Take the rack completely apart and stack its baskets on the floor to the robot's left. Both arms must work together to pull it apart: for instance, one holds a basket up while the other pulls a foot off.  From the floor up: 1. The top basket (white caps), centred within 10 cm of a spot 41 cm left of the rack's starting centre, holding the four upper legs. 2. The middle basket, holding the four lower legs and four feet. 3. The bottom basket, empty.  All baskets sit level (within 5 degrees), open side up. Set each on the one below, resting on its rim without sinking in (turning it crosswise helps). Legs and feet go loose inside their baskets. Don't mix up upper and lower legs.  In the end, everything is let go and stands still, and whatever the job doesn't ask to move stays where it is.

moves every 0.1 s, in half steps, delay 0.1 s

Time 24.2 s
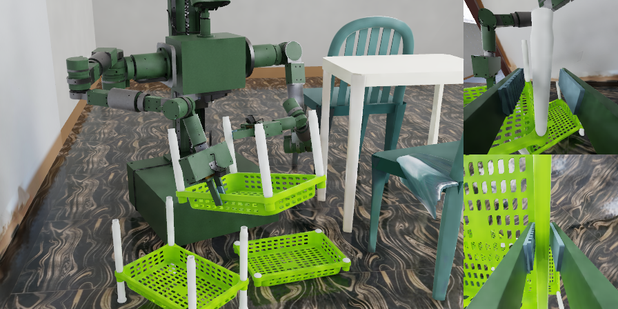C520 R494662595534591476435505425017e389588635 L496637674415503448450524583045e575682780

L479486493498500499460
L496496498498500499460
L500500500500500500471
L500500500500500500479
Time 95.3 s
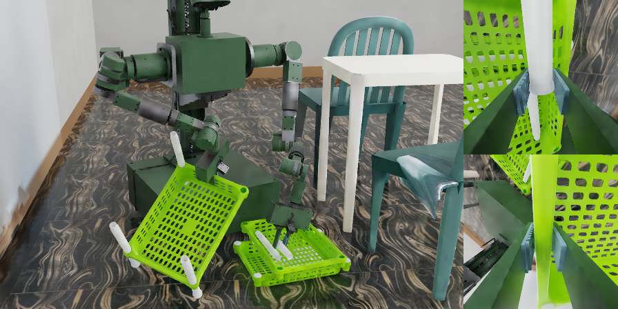C520 R484680678499586551455545423019e408587637 L542748676470594486410467472028e564678770

L512562500509496505490e512484477
L510538499505496503490e509488484
L505514498e503496495
hold
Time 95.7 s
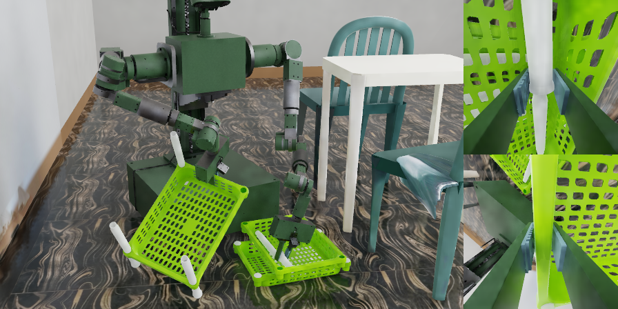C520 R484680678499586551455545423019e408587637 L544757676468594489411466468028e565675766

hold
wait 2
R511500488499504502490e508502502
R536504456493516505490e520506504
R564506416486534508490e531512506
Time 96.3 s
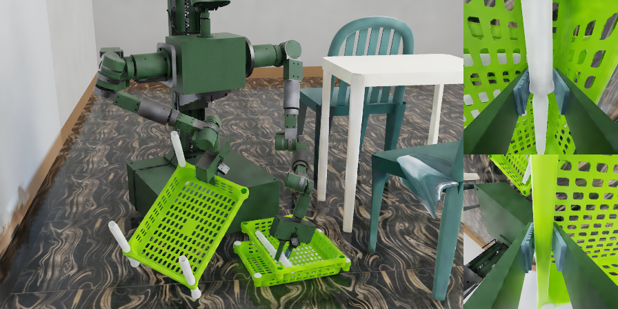C520 R487680673500587550449543425019e410588637 L544757676468594489411466468028e565675766

R581504385483548511490e541516509
R583502368484558512490e547518510
R575500366486562513490e550520513
R559500379489560512490e549520515
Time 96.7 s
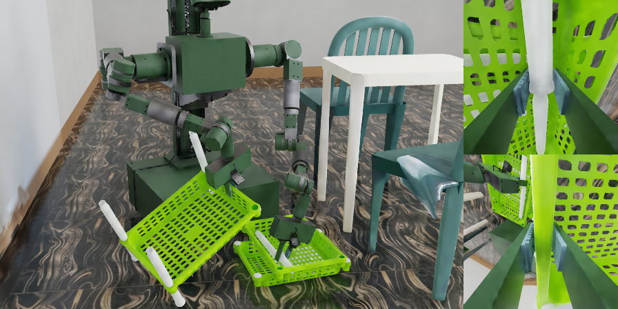C520 R504680645510593536419529449019e419591639 L544757676468594489411466468028e565675766

R545498397492556511490e544518515
R526500423497544510490e534514512
R514502458499526506490e523510508
R505502487499508502490e508504502
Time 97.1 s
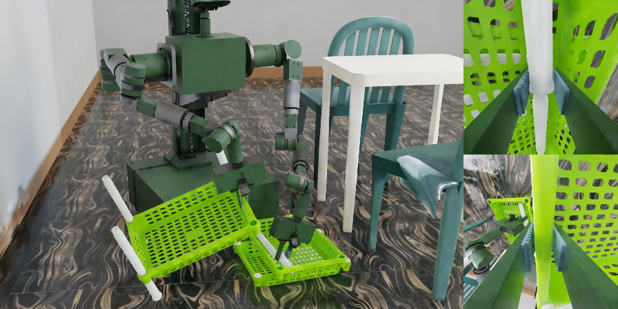C520 R510680628514595528405521478019e426594641 L544757676468594489411466468028e565675766

hold
hold
hold
hold
L498500499500500500515
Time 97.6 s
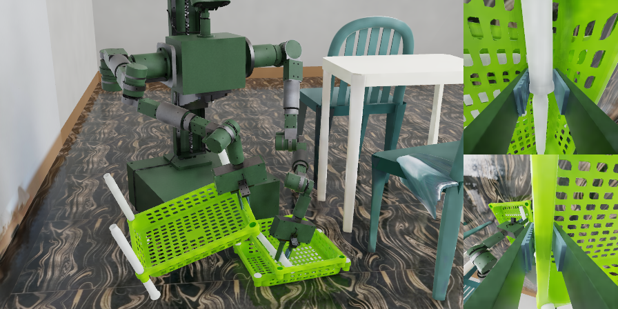C520 R511680628515595528405521478019e427595642 L544757676468594489411466468028e565675766

L500500500500500500515
L500500500500500500510
hold
hold
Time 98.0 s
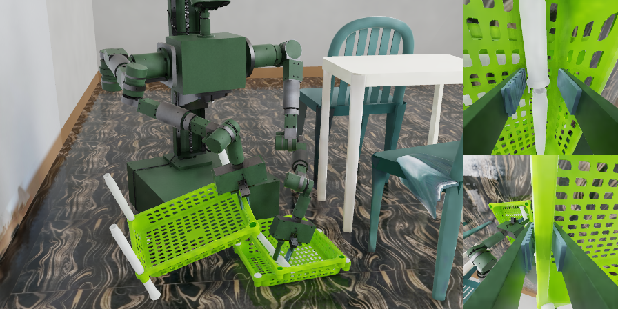C520 R511680628515595528405521478019e427595642 L544757676468594489411466468042e565675766

hold
L497454501497502501500
L495408502
L484400500489504499517
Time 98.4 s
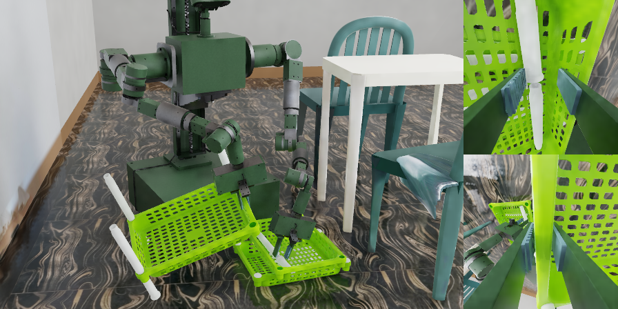C520 R511680628515595528405521478019e427595642 L543750675467594488411465469042e565676767

L473400495481510497517
L461404492477514497505e506512522
L453410490472516496500e508512523
L449412493469518494500
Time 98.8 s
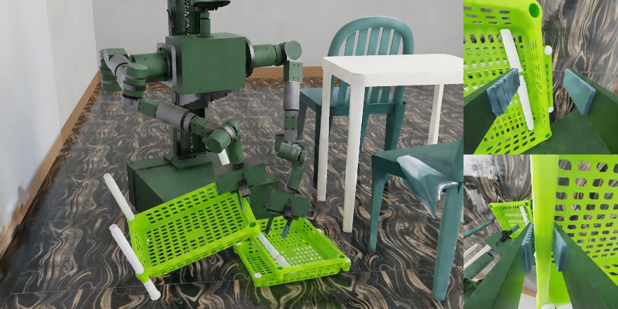C520 R511680628515595528405521478019e427595642 L535726673468591475408463484059e565679772

L446412491469518494500
L447412489469516494500
L448410490469516494500
L446408491468518496500e509500500
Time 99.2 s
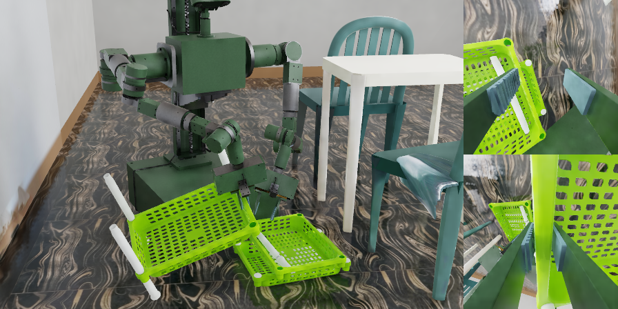C520 R511680628515595528405521478019e427595642 L526709672468586460406466502059e565681775

L447412489469518494500e511498497
L448410490469518494500
L447408489466518495500
L447408489466518495500
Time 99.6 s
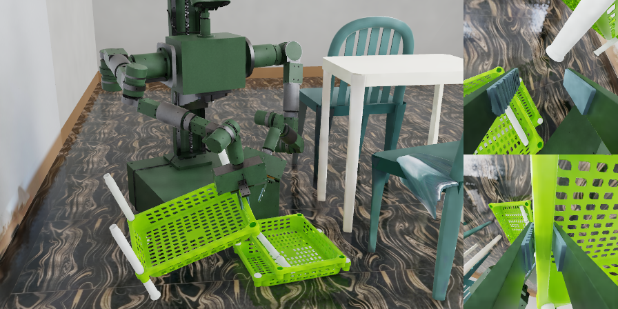C520 R511680628515595528405521478019e427595642 L513687669464574443407474525059e565680773

L447410492469518494500
L447410489469518494500
L447410489469518494500
L451404480469516494500e478486474
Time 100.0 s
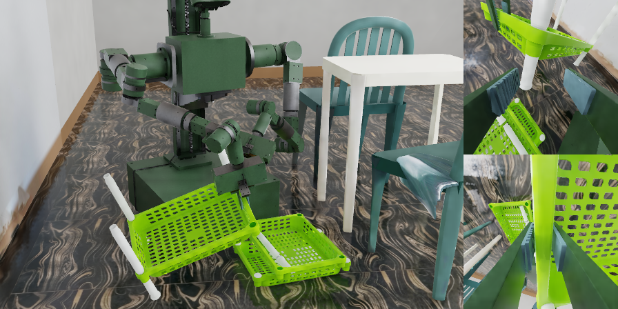C520 R511680628515595528405521478019e427595642 L501668667458561432411486543059e564678769

L456406472471516495500e477482467
L468410455474516497500
L483414439477512497500
L493418430479510497500
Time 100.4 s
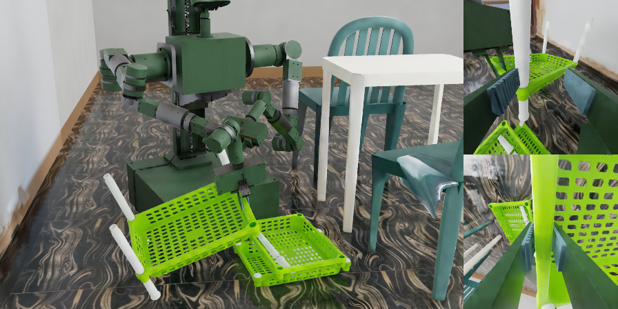C520 R511680628515595528405521478019e427595642 L494648657452548426416499554059e562672761

L497420426480510498500
L499454456489506499500
L501486489
L500500500
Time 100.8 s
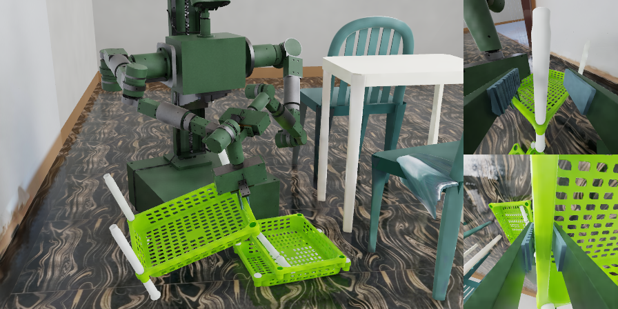C520 R511680628515595528405521478019e427595642 L494637648449541424418504558059e564665753

hold
hold
L491498491500500500485
L485498481500500500485
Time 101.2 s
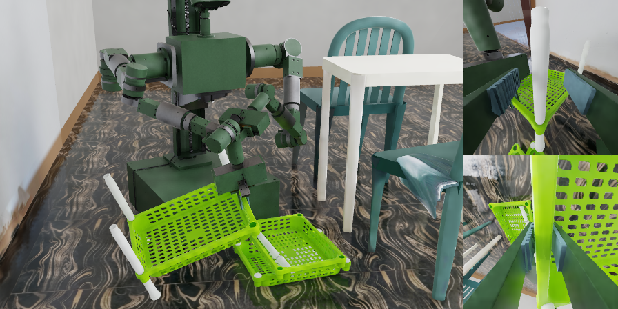C520 R511680628515595528405521478019e427595642 L494638647449542425418504558050e564665753

L483496477499500502494
L487496482
L487494482501498503500e511482483
L486494479e512478482
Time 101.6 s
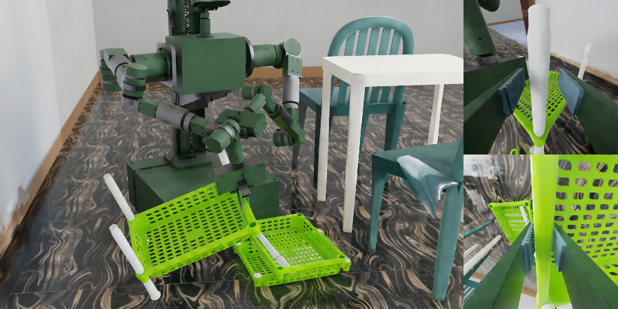C520 R511680628515595528405521478019e427595642 L490637642449540424418503557045e562662750

L485494478
L487496482
L493498492499500502460
L498498499499500502460
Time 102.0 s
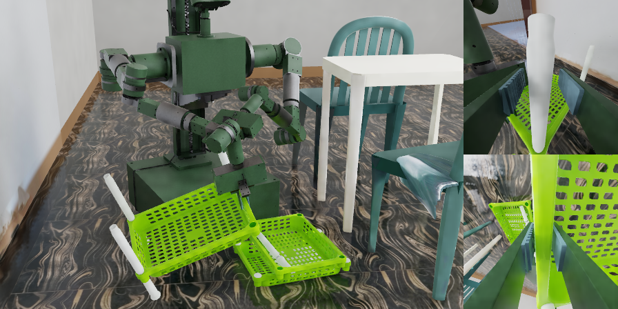C520 R511680628515595528405521478019e427595642 L488637639449540424418503557029e563660747

L500500500500500500471e508496498
L500502500500500500478e509496496
L500500500500500500479
L500500500500500500479
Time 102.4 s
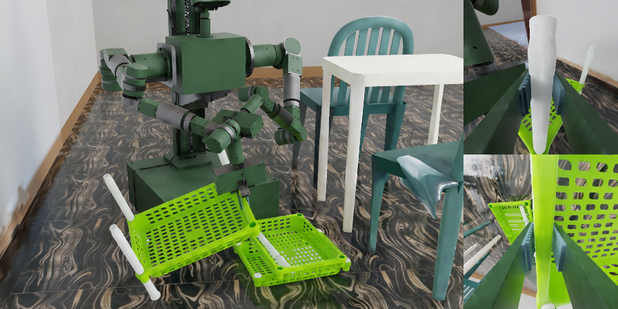C520 R511680628514595528405521478019e427594642 L488637639449540424418503557022e564658747

L495478504495510493490
L489456508489522483490
L490456506493530492490
L488460505499536502490
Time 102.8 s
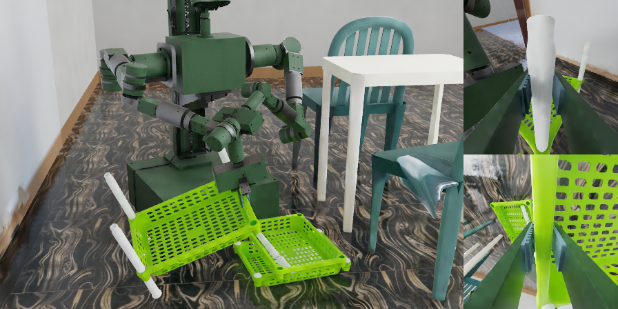C520 R511678628515594529405522480020e427594642 L487634640442544431426507567022e569653743

L489464503501538507490
L490464501503538511490
R499504497 L490466501505536512490
R499504497 L487460502504536514490e522436471
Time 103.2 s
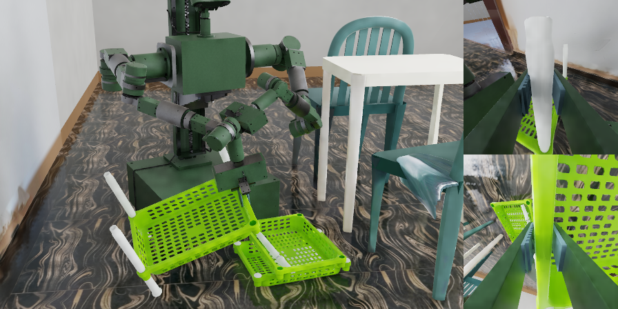C520 R511680628515595528405522478020e427594642 L484624641421538451448501586022e576642737

L491474504509534512490e512436470
L491472504511534513490
L517452532512514507490
L546438557513492498490
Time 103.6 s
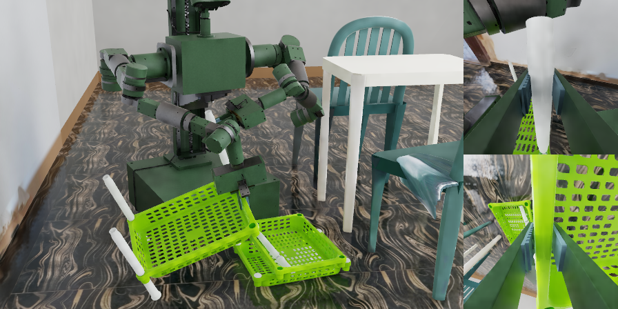C520 R511680628514595528405521478020e427594642 L483618645410534472467490594022e580631733

L558438566515482490490
L560444562521474486490
L535466535510484490490
L511492506
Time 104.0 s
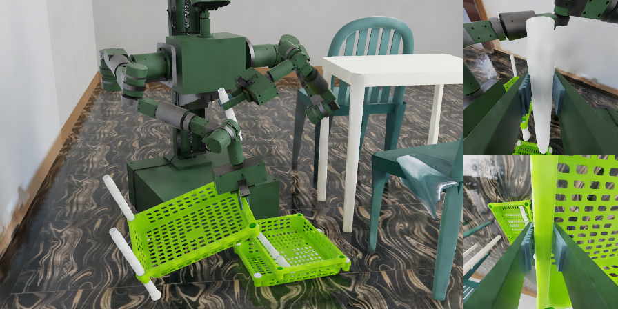C520 R511680628515595528405521478020e427594642 L494606657417544465454483587022e591627735

hold
hold
hold
L506510497502498501490e501506503
L518538487508492498490e498522508
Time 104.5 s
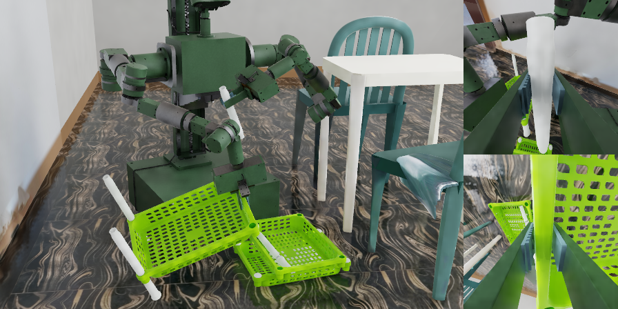C520 R511680628515595528405521478020e427594642 L494606657417544465454483587022e592627735

L531578476515484494490e492540514
L546616470521478491490e489560521
L558650472529472488490e484576530
L571680479534464487490e478590540
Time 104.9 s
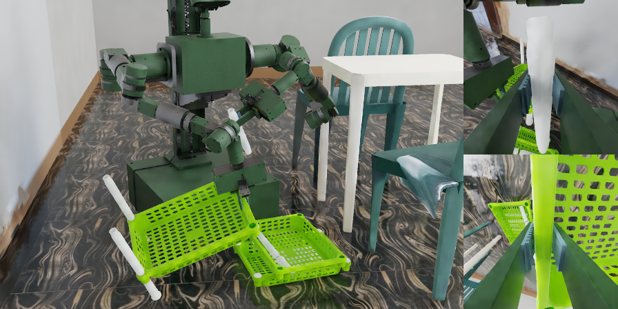C520 R511680628515595528405521478020e427594642 L504630651427555460438473574022e589639740

L578704495538460484490e474598552
L583716511541458484490e468598558
L586728535545456481490e464600567
L586728560544456478490e460596574
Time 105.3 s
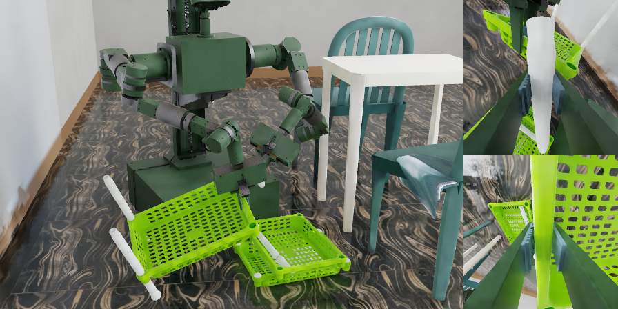C520 R511680628515595528405521478020e427594642 L522676653449576460416465541022e583658752

L580716582542456477490e457590579
L574698599542456477490e457578579
L568680610540460476490e455568578
L557652613536466476490e458556573
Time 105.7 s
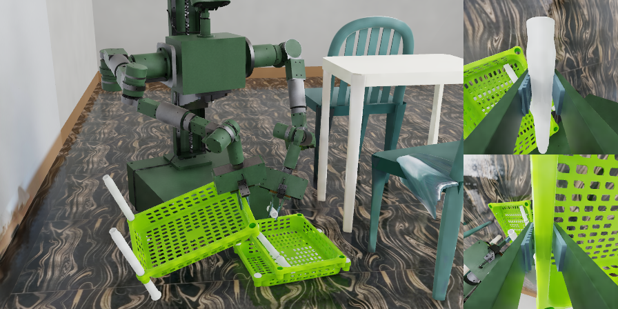C520 R511680628515595528405521478020e427594642 L539719673476594474403475501022e574675768

L547626610530470478490e463548569
L537596595524476481490e468536558
L525566571517482486490e477524542
L513538543509490491490e487514527
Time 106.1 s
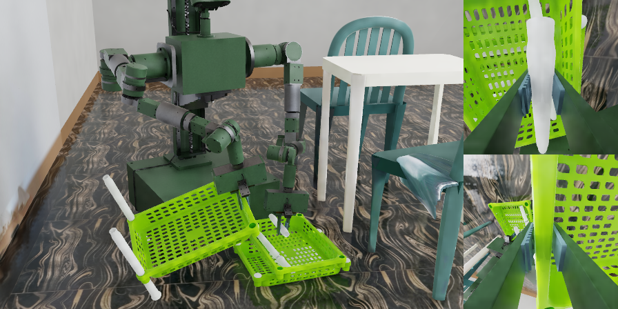C520 R511680628515595528405521478020e427594642 L547740693493599490403491479022e568683779

L504514518e496506511
L501502503
hold
hold
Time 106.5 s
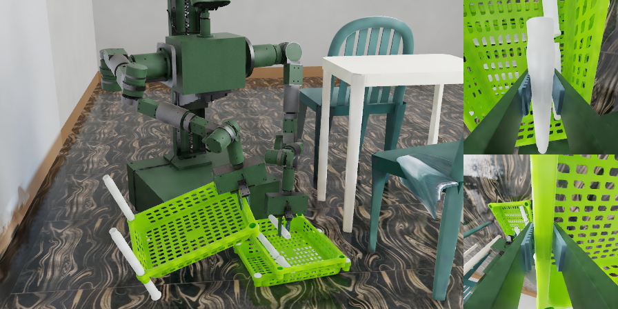C520 R511680628515595528405521478020e427594642 L547742695494599491403492477022e566684781

hold
L504522500503496499490e495500497
L511566501510486494490e481496489
L513594509516482491490e469494481
L508578514515486494490e475494484
L502532505505494498490e489498492
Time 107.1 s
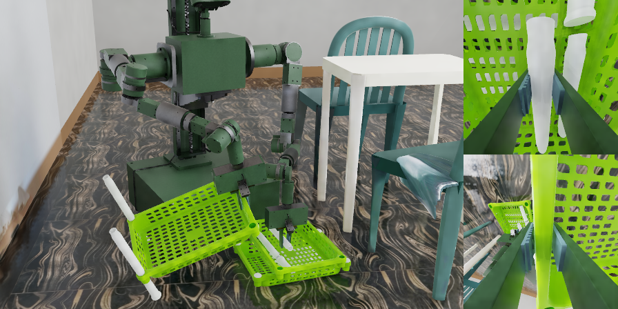C520 R511680628515595528405521478020e427594642 L550758697499600501406500467022e562683780

L501504498
hold
hold
hold
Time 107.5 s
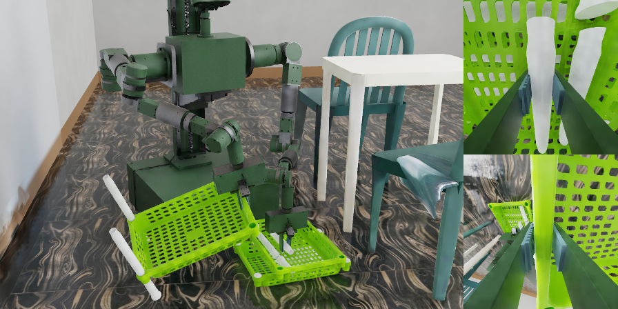C520 R511680628515595528405521478020e427594642 L550758697499600501406500467021e561683779

hold
L500500500500500500521
L498500499500500500521
L500500500500500500513
hold
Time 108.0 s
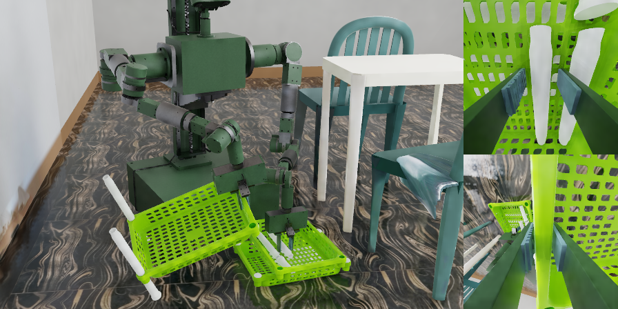C520 R511680628515595528405521478020e427594642 L550758697499600501406500467042e561683779

hold
hold
L496454498
L495408497497502501500
L488406489489512508518
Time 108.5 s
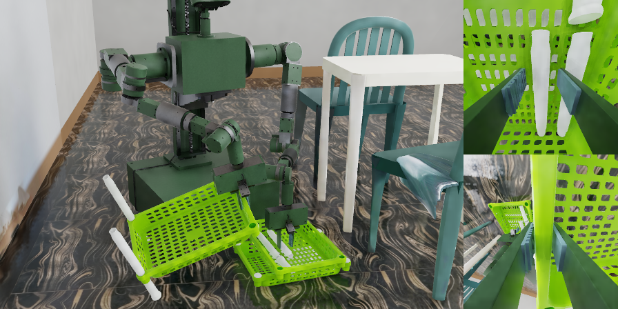C520 R511680628515595528405521478020e427594642 L549748696499600499406499467042e562683779

L478418481483522514518
L477442479482524516505
L475462479480524516500
L475468479480524516500
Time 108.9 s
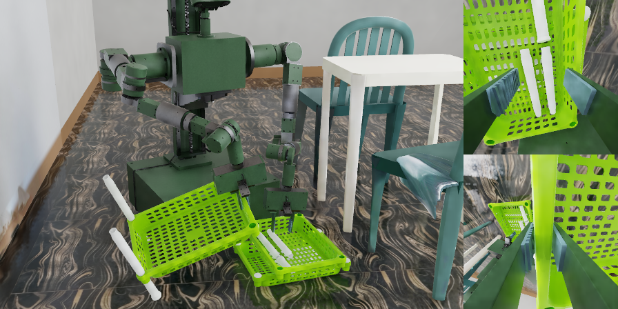C520 R511680628515595528405521478020e427594642 L544734692487598487402485486060e565684780

L475468479482524517500e528500511
L476466478480524516500e530500507
L476466478480524516500
L473466478480526516500
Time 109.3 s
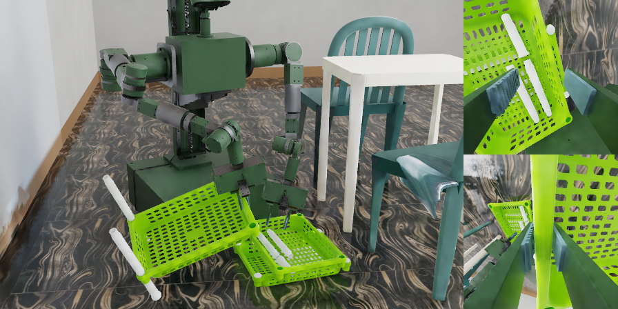C520 R511680628515595528405521478020e427594642 L538728687471593477404472507060e570684783

L475466479480526516500
L476466478482524517500
L476466478482524517500
L474464477479524518500
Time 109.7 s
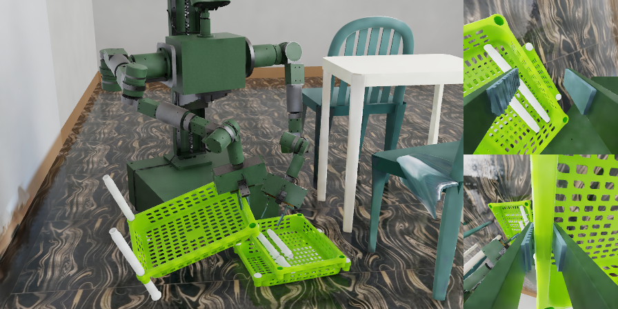C520 R511680628515595528405521478020e427594642 L532720682454584470412463531060e574683783

L475466479479524518500
L476466478482524517500
L473464478482524517500
L474462477480526516500
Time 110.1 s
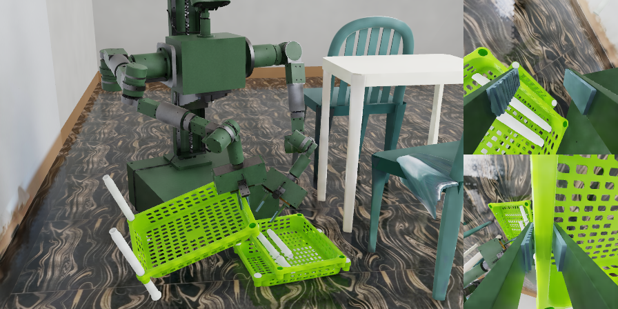C520 R511680628515595528405521478020e427594642 L526712677438572468426458552060e577681780

L476466478480526516500
L476464478481524519500
L475464479482524517500
L473464478480524516500
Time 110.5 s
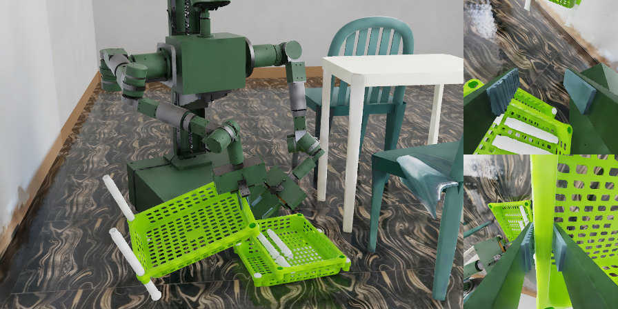C520 R511680628515595528405521478020e427594642 L521706673424558472443460572060e579678775

L474462477479524518500
L474462477482524517500
L474460477482524517500
L473462478482524517500
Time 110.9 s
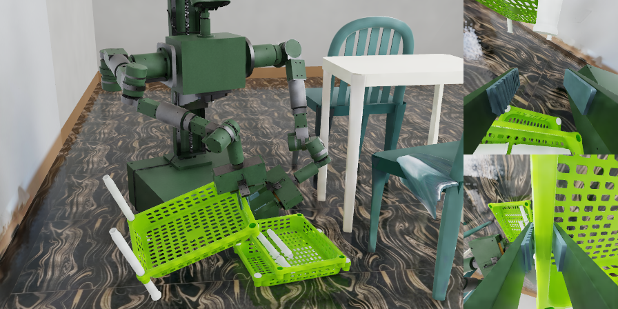C520 R511680628515595528405521478020e427594642 L516698668412544479463466586060e578672766

L473464478482526517500
L484476487488514509500
L497494496
hold
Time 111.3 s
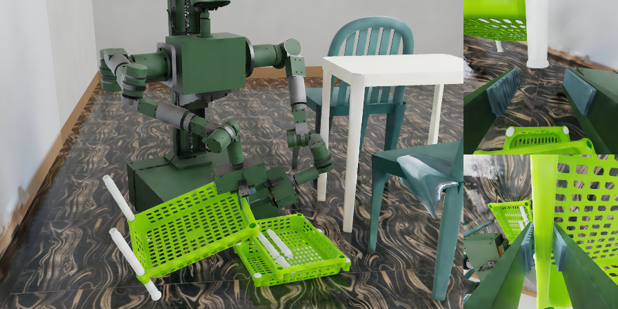C520 R511680628515595528405521478020e427594642 L512693665407535486475472593060e576667758

hold
hold
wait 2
L489496496501500503485
L477492492500500504485
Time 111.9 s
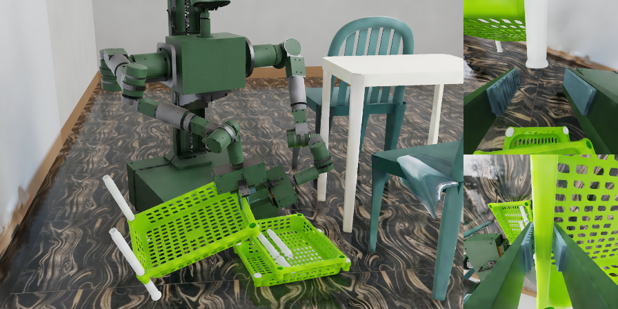C520 R511680628515595528405521478020e427594642 L512693665407535486475471593050e576667758

L473490490498500504494
L483494493
L483496493498500504500
L477492492
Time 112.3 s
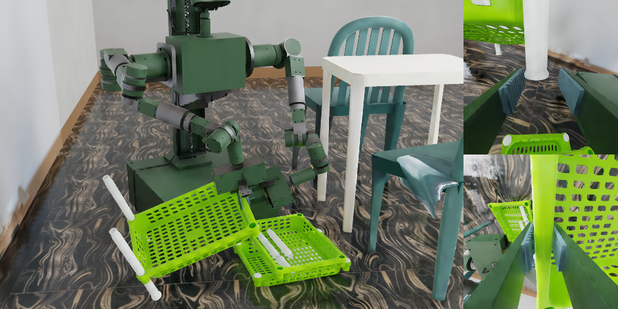C520 R511680628515595528405521478020e427594642 L507692664407533486476471593045e573667757

L473490490500498504500
L483494493e505496496
L494498499499500502460e513496498
L502500501500500500460
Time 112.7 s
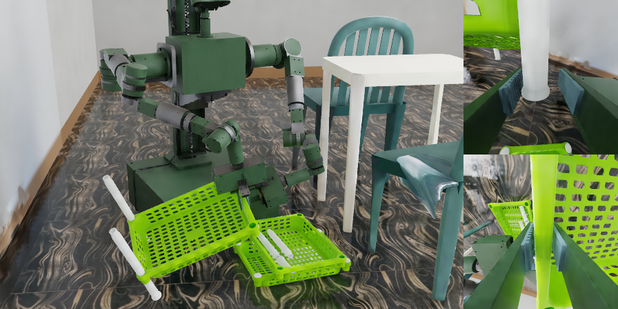C520 R511680628514595529405521478020e427594642 L503690662406530484475472593029e572666756

L500500500500500500471
L500500500500500500473
L500500500500500500473
L500500500500500500473
L499508511507494499490
L497514519513488500490
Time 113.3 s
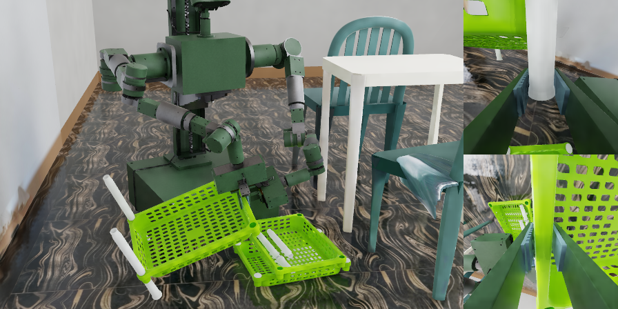C520 R511680629514595529405521478020e427594642 L503690662406530483474471592028e573667758

L497518521516488500490
L498516517513492500490
L498518520506482497490
L499522522502470492490
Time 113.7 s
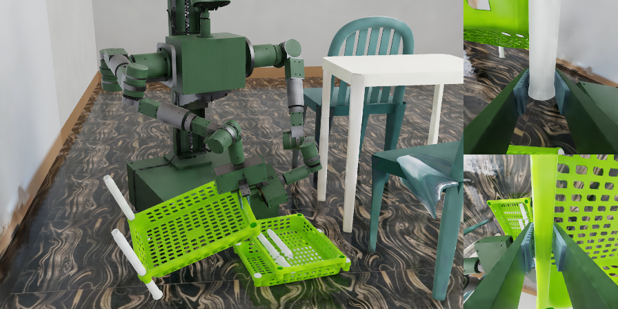C520 R511680630514594530405521477020e427595642 L503690664409531473463466587028e572674766

L498522520503480495490
R500500496 L500524521500480491490
R501500494 L502524522498470487490
R500498496 L501528528495468488490
